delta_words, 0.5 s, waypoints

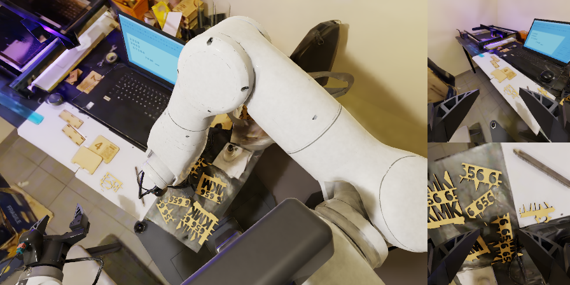R -105 806 136, 0 100 0, -69 0 73, 75. L -390 648 22, -26 59 76, 94 -1 33, 90. Camera 848, 0 95 32, 100 0 0

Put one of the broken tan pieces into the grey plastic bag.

R right 1 down 31 away 2 tipaway 0 close 1
